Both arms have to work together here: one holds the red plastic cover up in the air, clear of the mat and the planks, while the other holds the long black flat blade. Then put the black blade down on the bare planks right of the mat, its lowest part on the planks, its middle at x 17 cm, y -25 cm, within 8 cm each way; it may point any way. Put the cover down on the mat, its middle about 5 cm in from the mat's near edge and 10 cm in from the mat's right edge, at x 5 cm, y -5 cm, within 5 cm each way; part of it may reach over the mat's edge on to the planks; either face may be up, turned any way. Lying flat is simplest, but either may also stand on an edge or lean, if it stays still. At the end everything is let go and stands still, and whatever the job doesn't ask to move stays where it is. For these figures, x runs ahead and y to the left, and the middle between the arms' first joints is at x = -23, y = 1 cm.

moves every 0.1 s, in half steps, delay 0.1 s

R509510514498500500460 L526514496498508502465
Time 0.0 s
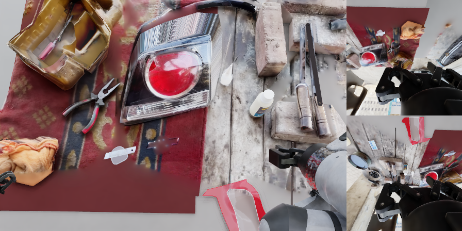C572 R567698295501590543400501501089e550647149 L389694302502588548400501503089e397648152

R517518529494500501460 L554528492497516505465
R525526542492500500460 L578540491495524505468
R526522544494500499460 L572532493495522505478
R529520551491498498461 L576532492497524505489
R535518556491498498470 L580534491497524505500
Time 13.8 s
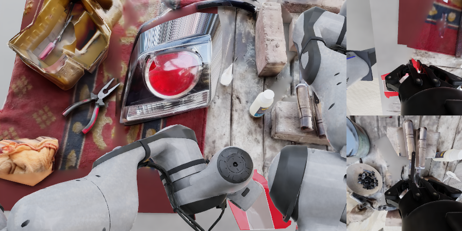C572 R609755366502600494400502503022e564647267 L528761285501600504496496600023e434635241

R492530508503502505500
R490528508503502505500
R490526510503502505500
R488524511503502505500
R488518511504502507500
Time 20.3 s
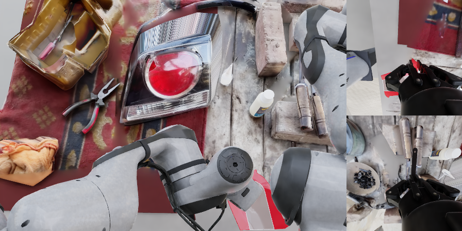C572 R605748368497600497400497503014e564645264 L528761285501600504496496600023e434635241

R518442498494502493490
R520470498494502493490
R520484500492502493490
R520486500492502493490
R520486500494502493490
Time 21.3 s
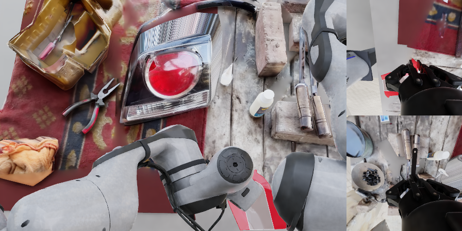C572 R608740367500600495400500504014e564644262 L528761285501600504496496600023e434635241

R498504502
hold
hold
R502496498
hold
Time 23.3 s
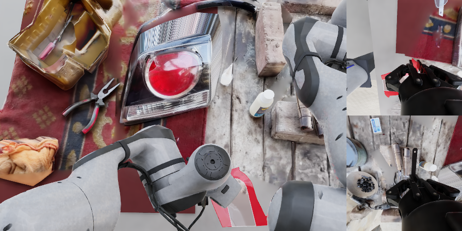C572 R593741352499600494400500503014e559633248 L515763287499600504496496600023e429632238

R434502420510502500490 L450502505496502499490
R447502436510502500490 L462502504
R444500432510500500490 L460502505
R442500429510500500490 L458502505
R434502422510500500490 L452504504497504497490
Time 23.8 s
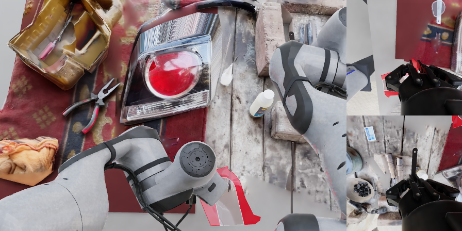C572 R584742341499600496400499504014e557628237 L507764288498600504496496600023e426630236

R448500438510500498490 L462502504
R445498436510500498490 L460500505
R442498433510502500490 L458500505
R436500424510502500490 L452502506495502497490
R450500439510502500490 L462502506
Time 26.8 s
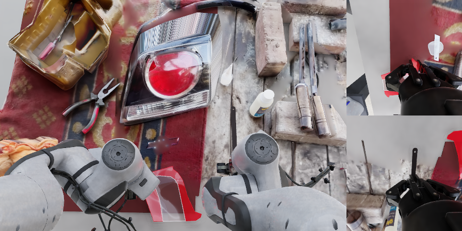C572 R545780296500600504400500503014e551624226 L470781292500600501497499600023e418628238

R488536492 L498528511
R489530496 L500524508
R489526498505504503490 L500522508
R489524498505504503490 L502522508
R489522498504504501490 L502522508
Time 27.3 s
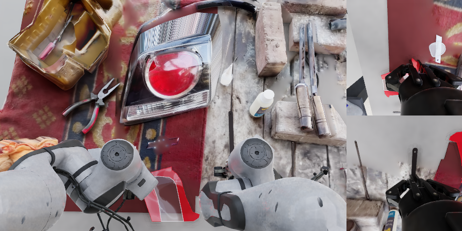C572 R544785295500600503400500503014e550626233 L469784292500600501498499600023e419630241

R494522499 L504524507
R496516501 L504520507
R498512502 L506518507
R501506504504504501490 L506514507
R501504506504504501490 L506512507
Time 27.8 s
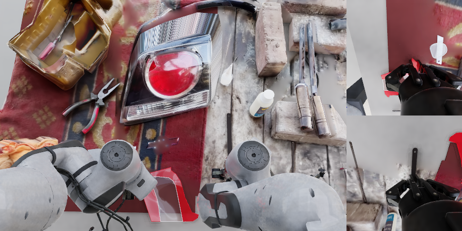C572 R543788294500600503400500503014e549627236 L468786292500600501498499600023e420630242

R501504506504504501490 L506510509
R501504506504504501490 L506510509
R501504504 L506510507
L506508507
L506506507
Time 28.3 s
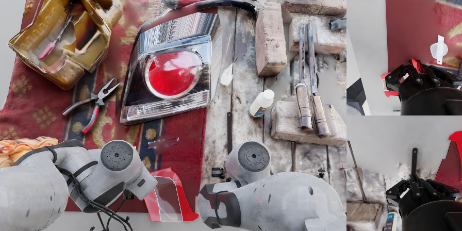C572 R543788295500600505400499504014e549627236 L469787293500600501498499600023e420631243

L503504505
hold
hold
hold
hold
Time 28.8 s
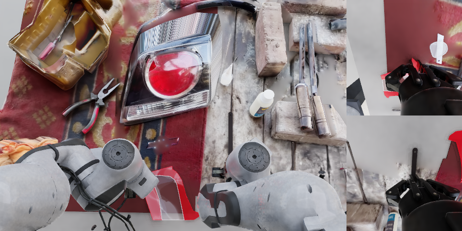C572 R543788295500600505400499505014e549627237 L469787294500600501497499600023e421631244

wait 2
R500498498500498500540 L498500498498500500540
R500496498500498500540 L498500498498500500540
R500494498502498500540 L498496498498502500540
R500492498502498500540 L502492498498502500540
R500446498500498500540 L503444497500502500540
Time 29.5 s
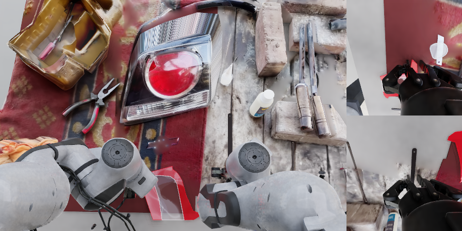C572 R543788295499600505400499505041e549626234 L469788294500600500496500600053e420631243

R500400498500498500540 L505398495500504500536
R501358496500498500539 L503354493500504500527
R501328494500498500530 L498324492500504500517
R504364489502498500521 L493358487502504502507
R507410486502498498512 L490406482
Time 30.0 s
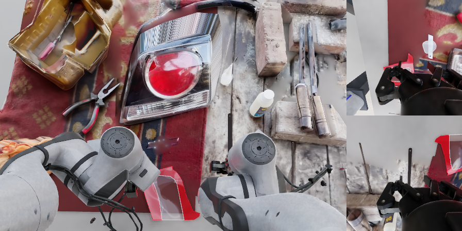C572 R542770297498600505400498505085e552623218 L470769296500600500496500600089e415626234

R510456481 L491454477
R510486481 L490484473
R511498485495498497500 L493496475496504499500
R512498489495498497500 L495494479496504499500
R511496494 L496492482
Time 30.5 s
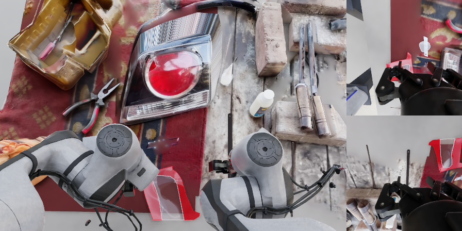C572 R542765295498600506400498504089e554622206 L470765295499600501496499600089e412624226

R508494498 L496488491
R502494502 L497490495
R500494502 L498492498
R498496502
R497498503
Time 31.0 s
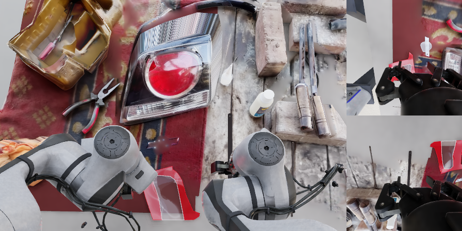C572 R543764294499600505400499504089e554622205 L469763293500600500498500600089e411624223

R497500503
hold
hold
hold
hold
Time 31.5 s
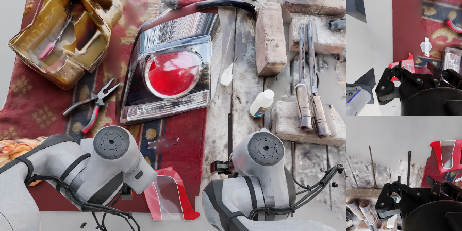C572 R543764295499600505400499504089e554622205 L469763293499600500498500600089e411623223

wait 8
L503500503
L503500503
hold
hold
hold
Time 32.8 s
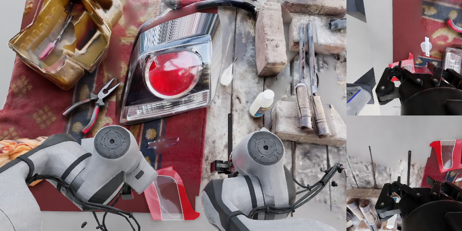C572 R543764295499600505400499504089e554622205 L469763293499600500498500600089e412624224

done
